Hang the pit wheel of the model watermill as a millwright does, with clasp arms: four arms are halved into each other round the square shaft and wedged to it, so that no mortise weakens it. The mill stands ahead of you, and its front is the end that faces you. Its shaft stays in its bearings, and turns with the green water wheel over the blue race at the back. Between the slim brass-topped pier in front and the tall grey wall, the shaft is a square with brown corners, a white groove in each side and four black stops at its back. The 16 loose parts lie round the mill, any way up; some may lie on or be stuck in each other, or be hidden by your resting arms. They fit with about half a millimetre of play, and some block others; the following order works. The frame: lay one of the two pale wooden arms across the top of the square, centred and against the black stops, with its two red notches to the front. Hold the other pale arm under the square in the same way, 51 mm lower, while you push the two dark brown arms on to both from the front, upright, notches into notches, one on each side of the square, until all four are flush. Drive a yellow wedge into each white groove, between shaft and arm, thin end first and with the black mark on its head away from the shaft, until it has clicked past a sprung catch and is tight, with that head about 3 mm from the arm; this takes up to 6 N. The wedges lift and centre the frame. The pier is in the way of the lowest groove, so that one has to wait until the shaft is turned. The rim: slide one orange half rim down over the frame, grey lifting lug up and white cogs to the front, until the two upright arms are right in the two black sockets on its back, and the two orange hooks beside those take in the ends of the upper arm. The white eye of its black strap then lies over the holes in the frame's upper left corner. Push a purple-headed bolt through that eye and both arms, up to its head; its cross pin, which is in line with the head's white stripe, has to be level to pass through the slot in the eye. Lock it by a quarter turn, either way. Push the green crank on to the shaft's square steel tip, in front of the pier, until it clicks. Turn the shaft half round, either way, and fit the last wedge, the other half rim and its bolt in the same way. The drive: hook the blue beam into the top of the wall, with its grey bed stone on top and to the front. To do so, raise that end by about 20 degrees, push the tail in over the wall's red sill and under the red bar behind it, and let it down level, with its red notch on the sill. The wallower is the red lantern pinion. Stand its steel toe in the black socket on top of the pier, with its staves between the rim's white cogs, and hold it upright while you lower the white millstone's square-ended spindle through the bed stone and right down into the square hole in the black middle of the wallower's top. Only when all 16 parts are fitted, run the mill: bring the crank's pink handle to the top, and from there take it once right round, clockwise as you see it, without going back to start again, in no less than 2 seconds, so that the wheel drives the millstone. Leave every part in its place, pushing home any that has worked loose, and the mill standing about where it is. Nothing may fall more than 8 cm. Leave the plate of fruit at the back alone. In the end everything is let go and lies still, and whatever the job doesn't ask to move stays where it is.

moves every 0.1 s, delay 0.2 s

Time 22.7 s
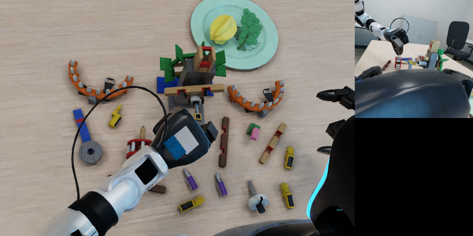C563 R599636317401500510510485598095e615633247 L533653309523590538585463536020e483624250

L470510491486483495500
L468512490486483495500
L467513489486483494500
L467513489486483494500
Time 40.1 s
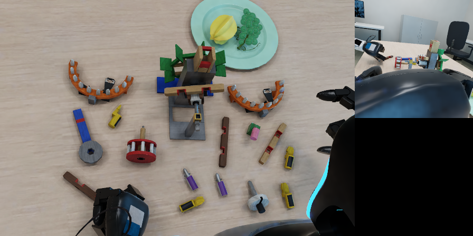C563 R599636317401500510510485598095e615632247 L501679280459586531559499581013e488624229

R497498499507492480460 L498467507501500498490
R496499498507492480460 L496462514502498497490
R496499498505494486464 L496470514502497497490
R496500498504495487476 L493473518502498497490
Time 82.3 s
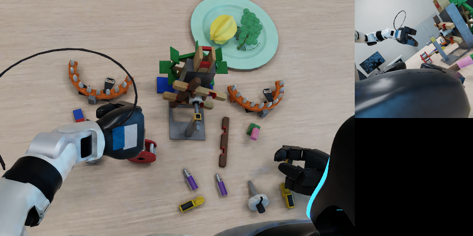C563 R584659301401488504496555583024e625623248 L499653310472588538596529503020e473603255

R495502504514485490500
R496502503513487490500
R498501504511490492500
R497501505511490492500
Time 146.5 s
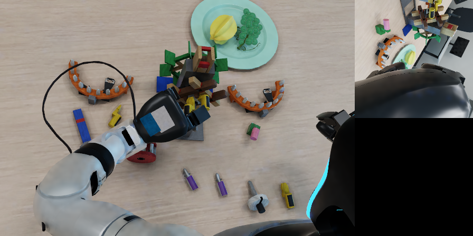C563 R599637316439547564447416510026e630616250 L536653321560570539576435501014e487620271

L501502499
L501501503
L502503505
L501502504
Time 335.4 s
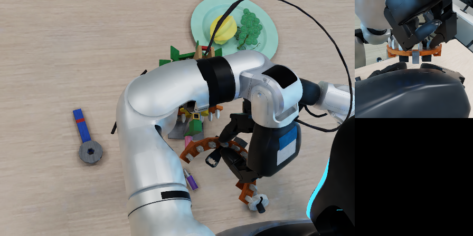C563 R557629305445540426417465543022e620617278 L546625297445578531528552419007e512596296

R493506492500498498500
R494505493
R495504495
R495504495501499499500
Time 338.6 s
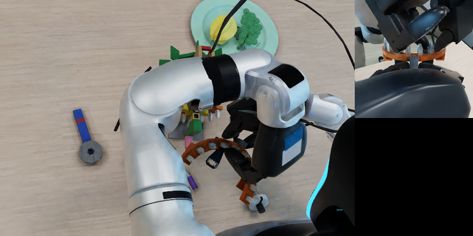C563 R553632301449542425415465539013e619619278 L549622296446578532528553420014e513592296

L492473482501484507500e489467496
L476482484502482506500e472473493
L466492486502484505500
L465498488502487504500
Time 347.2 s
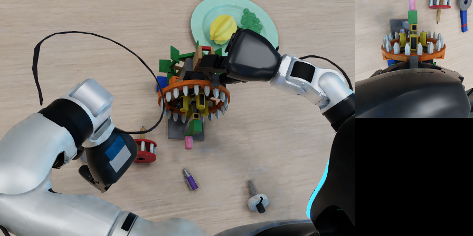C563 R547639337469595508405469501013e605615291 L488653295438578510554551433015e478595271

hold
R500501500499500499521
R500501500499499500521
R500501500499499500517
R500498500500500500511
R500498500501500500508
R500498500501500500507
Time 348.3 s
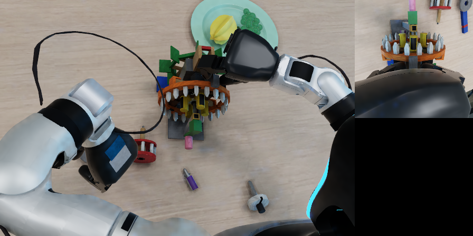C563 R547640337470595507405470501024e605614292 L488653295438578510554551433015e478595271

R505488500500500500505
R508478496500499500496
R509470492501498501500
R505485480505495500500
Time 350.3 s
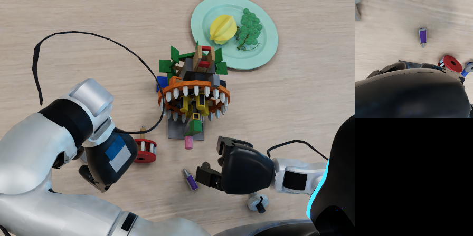C563 R549661296477590538408492462024e619627266 L488653295438578510554551433015e478595271

R495518484503495498500
R495519484502496498500e498501502
R497517484501496499500e499499505
R497514485500497499500
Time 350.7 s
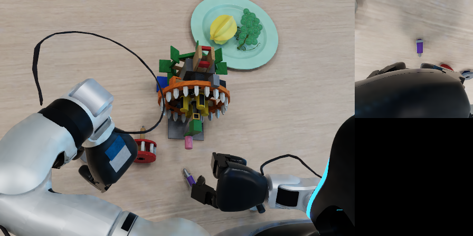C563 R548666293476587543410496457024e618628264 L488653295438578510554551433015e478595271

R498513485
R497511487500498499500
R497511487500497500500e498500505
R497511487500497500500
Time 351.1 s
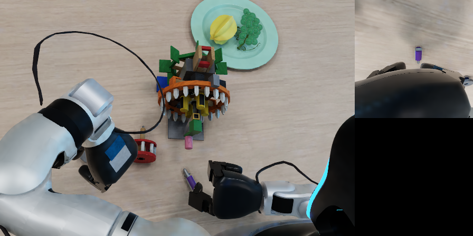C563 R548669291477587544410498456024e618628266 L488653295438578510554551433015e478595271

R498510487
R498507488
R497504490e499500503
R498503491e500499503
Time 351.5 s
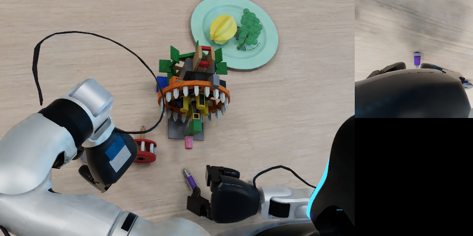C563 R548672289476586545411499455024e617628268 L488653295438578510554551433015e478595271

R499503491
R500504490
R500503491
R499502493
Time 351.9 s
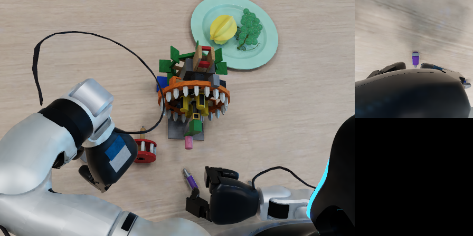C563 R547672289476586545411499454024e617627269 L488653295438578510554551433015e478595271

R499501495
R499500497
hold
hold
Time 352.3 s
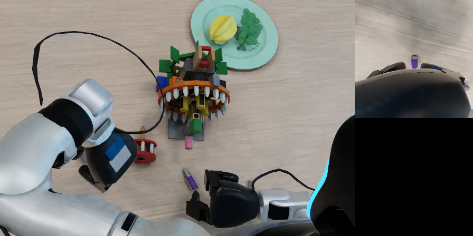C563 R547672287476586544412499453024e617628268 L488653295438578510554551433015e478595271

hold
hold
R498506503
R497511506
R498514508
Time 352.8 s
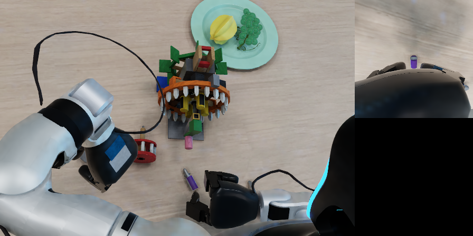C563 R547672287475586544412498453024e616628268 L488653295438578510554551433015e478595271

R500513509e492500512
R500510508e493498514
R500510505
R500509502
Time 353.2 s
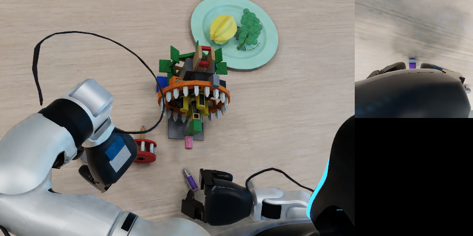C563 R545677290475586544412498453024e613629270 L488653295438578510554551433015e478595271

R500507504
R500507506e494498511
R500505505e494496513
R501504504
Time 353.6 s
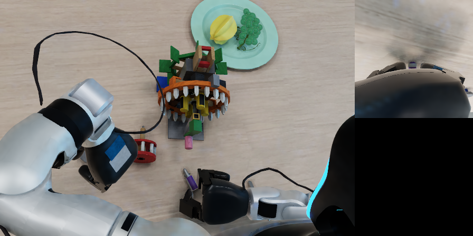C563 R545679290475587543412498453024e612629272 L488653295438578510554551433015e478595271

R502503500
R501501502
R501501502501499499477
R501501502501499499477
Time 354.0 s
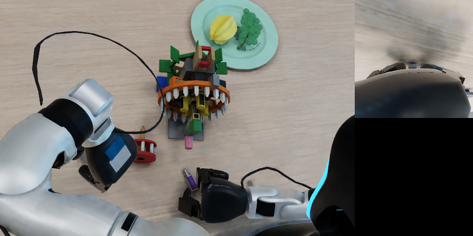C563 R545679291475587543412498453020e610629275 L488653295438578510554551433015e478595271

R500501502501499499486
R500501501501500499490
R500501501501500499490
R501501500500500499490
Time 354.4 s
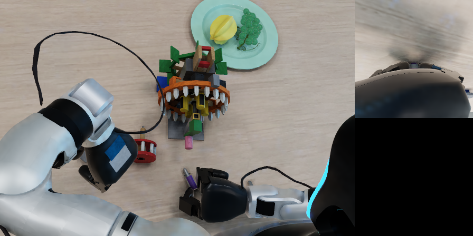C563 R545680291475586544412498453013e610629275 L488653295438578510554551433015e478595271

hold
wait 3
R501489500
R501478500
R497461501500503504490
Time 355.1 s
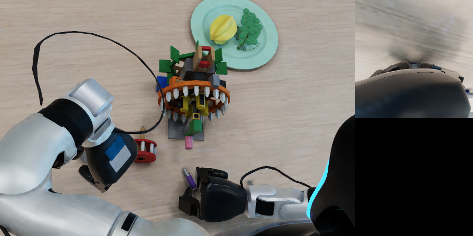C563 R546678292478587544411501453013e612627276 L488653295438578510554551433015e478595271

R492450501499506508490
R490444510499511511490e510483510
R487441518499513513490e505485512
R485448525498516514490
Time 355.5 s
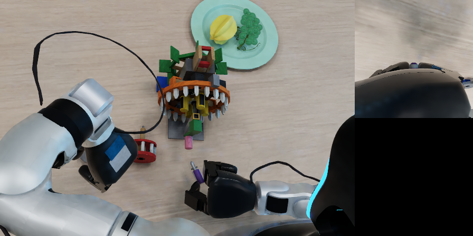C563 R545663294477586546408497461013e615623278 L488653295438578510554551433015e478595271

R485458528497517514490
R485469534499518514490
R487479533500517513490
R491487528501513510490
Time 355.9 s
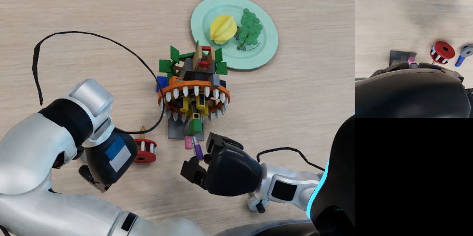C563 R540652301475585547404484477013e614621281 L488653295438578510554551433015e478595271

R496493525501511508490
R498496522501508507490
R498497520501507507490
R498496517501506506490
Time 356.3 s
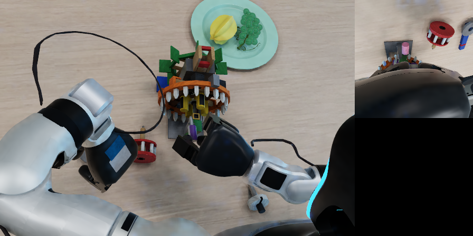C563 R538651310475583550403476490013e610624282 L488653295438578510554551433015e478595271

R499496515501505505490
R498495513501504505490
R498495512501504505490
R498495512501504505490
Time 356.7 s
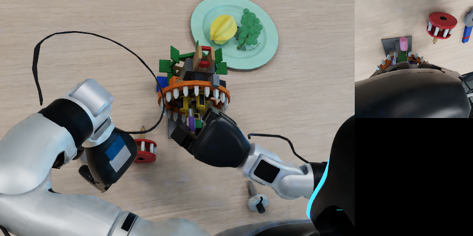C563 R538652313475583551404474495013e608625282 L488653295438578510554551433015e478595271

R498495512501504505490
R499494509501503504490
R499493507502503504490
R498493504502501503490
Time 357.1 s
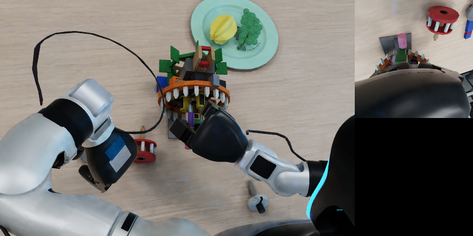C563 R537652316475583551404472498013e607625282 L488653295438578510554551433015e478595271

R499493505502501503490
R498493504502501503490
R498493504502501503490
R499494503
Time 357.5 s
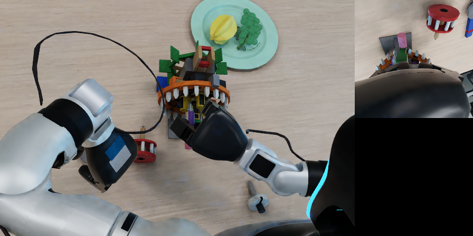C563 R537652316474582551404471499013e607625282 L488653295438578510554551433015e478595271

R499496502
R499497501
R499498500
hold
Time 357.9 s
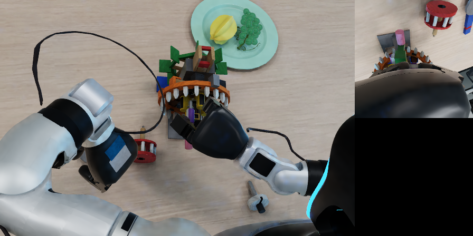C563 R537651317474581552405470500013e607625282 L488653295438578510554551433015e478595271

hold
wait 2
R500499503
R500499506499499500490
R500500508
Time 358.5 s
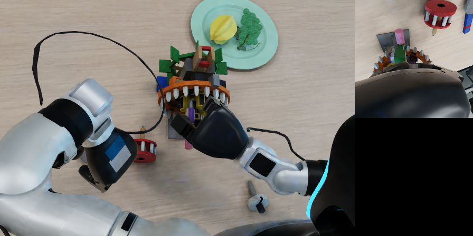C563 R537650317473581553405469499013e607625282 L488653295438578510554551433015e478595271

R501502508497499500490
R502503505
R501502503
R502503504
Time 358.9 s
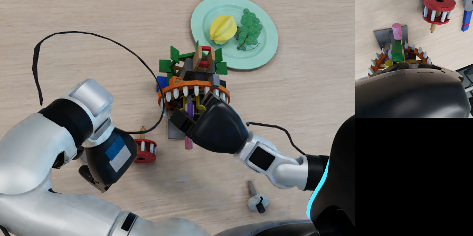C563 R536650319472581552405468497013e606624283 L488653295438578510554551433015e478595271

R502502507
R502502508
R502502509
R501502508
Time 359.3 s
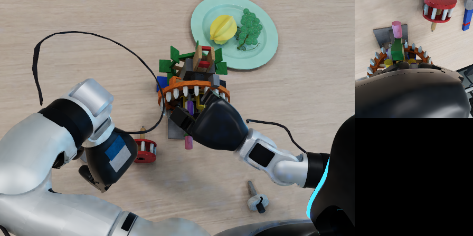C563 R537650321472581552405469498013e606624284 L488653295438578510554551433015e478595271

R501501509
R501501507
R501501504
R501501502
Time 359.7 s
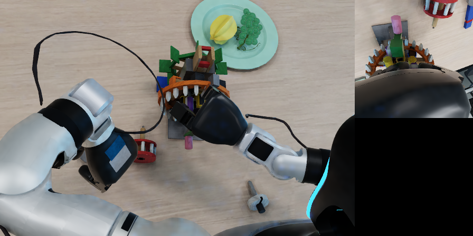C563 R537650323472581551405469498013e605624284 L488653295438578510554551433015e478595271

hold
hold
hold
hold
hold
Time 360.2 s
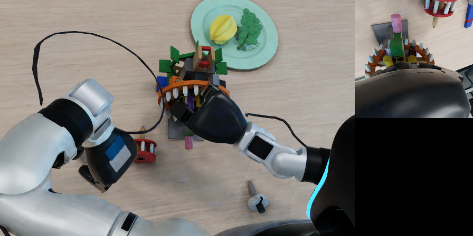C563 R536650323472581551405469498013e605623284 L488653295438578510554551433015e478595271

hold
hold
hold
hold
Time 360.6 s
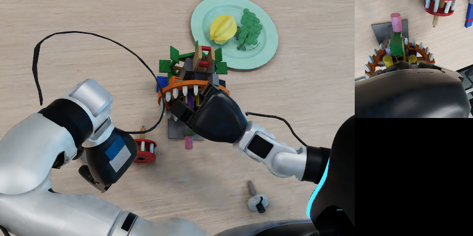C563 R537650324472581551405469498013e605623285 L488653295438578510554551433015e478595271

R500500502
R500500505500500499490
R500500507
R500500507
R500500504
R501500503
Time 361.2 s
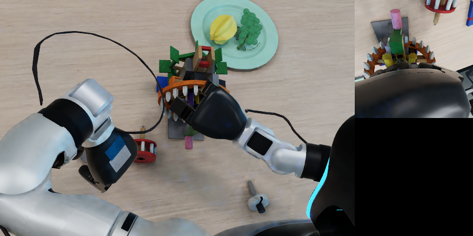C563 R536650325473582551405470498013e605623285 L488653295438578510554551433015e478595271

R501500502
R501500502
R501500502
R501500502
R501500502
R501500501
hold
R502500501
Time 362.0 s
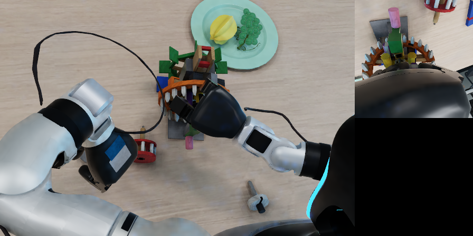C563 R536650326472582551405469497013e604622286 L488653295438578510554551433015e478595271

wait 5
R502499501501501492490
R503499501501502485490
R504498501501501479490
R505498501501501478490
R505499501501501478490
R505499501500501479490
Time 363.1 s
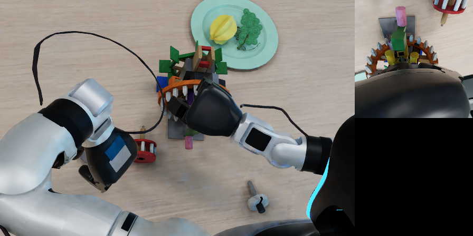C563 R537650326490586551401489498013e603619289 L488653295438578510554551433015e478595271

R505499501500501478490
R505499501500501478490
R505500501499502478490
R505501501499501478490
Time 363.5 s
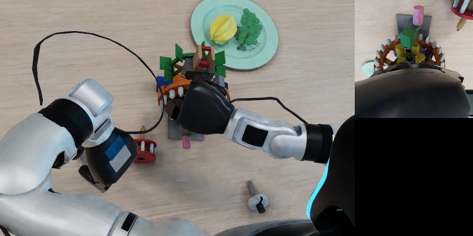C563 R538649326512585552401515499013e600614293 L488653295438578510554551433015e478595271

R504501501499501478490
R505501501499501478490
R505501501499501478490
R506502501499500478490
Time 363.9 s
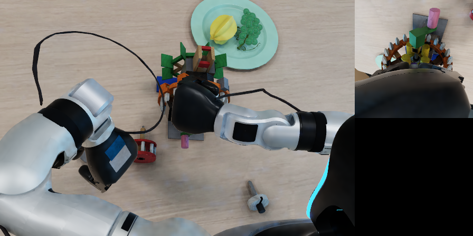C563 R539649326534579551408540500013e594610296 L488653295438578510554551433015e478595271

R506502501499500477490
R506502501499500477490
R506502501499501484490
R505502501500500492490
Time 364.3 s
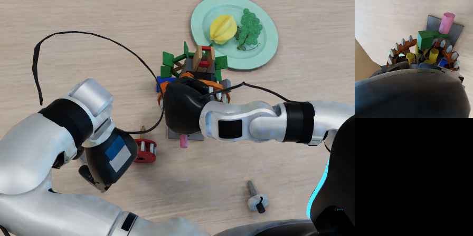C563 R540649326553568551421562499013e588607298 L488653295438578510554551433015e478595271

R504501501500500497490
R502501501
R502501501
R502501501
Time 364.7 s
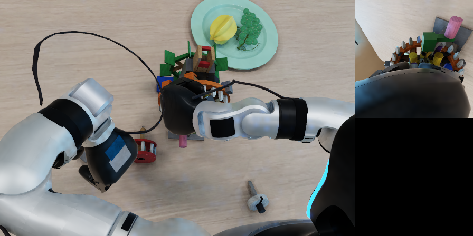C563 R541649326557565551425566500013e586606298 L488653295438578510554551433015e478595271

R502501501
R501501501
hold
hold
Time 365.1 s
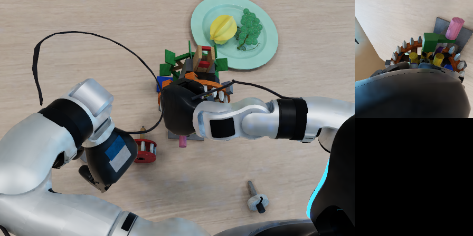C563 R541650326557564551425567499013e586606298 L488653295438578510554551433015e478595271

hold
R501500501500500499514
R501500501500500499513
R501500501500501500510
R501500501501501500506
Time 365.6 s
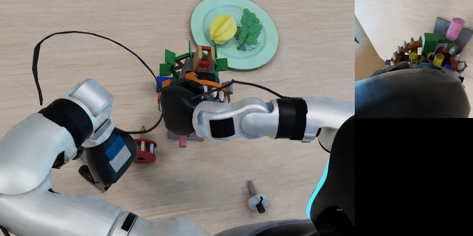C563 R541650326557564551426567499015e586605298 L488653295438578510554551433015e478595271

R500500501501501500505
R500500500501500500505
R497497498500500500505 L500501501503495496513
R494494496500500500505 L500502503507489492513
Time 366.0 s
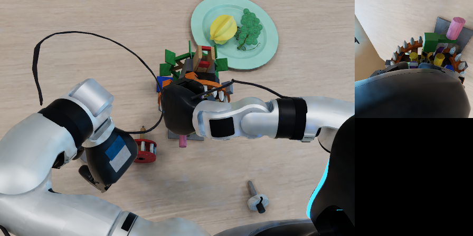C563 R541650326558564551426567500015e585605298 L488653295438578510554551433015e477595270

R489489491500500500505 L501504506509484488511
R482485486499499501505 L502505510510484487509
R496481482499498502505 L502506512510484487507
R513480480498497503505 L501507513509484488506
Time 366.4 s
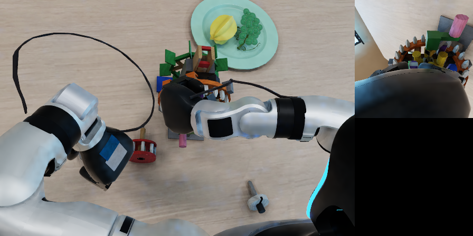C563 R540647325561561551428569504016e586604299 L488655295445583507568550447022e476595267

R514485483498497503500 L502504511507489491506
R515492484498496503500 L501504511506490493505
R522496487498496502500 L502505510506490492505
R532496490498497502500 L501506510506489492505
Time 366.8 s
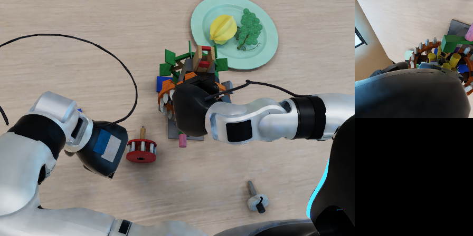C563 R547642322560562551427569503016e593602299 L488657299453588507580546462023e475596265

R530496489498496503500 L501506511507489491505
R530496489498495503500 L502506512507489491505
R530496490499495503500 L502506512507489491505
R515497492499495503500 L502504509504493493505
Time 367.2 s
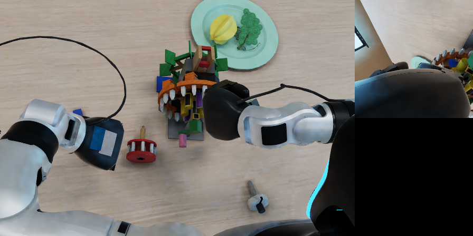C563 R563641321562562548428569504017e605600296 L487660302460591508588541476023e475598264

R515498492499495503500 L501504509504492493500
R521499493499495502500 L500505510505491493500
R533498493499496501500 L500506511506489492500
R516499493499495502500 L501503508505492494500
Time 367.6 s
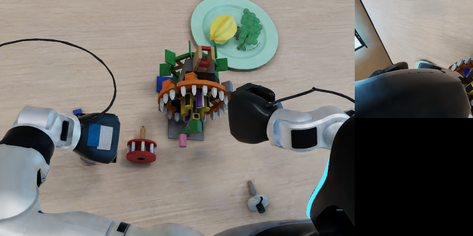C563 R574640320562562548428569504017e615597291 L487662305466594509593535487024e475600264

R516499493499495502500 L501503508505492494500
R521500493499495503500 L501504509505491493500
R533499493499497502500 L500506511506489492500
R516500493499495502500 L500503508505492494500
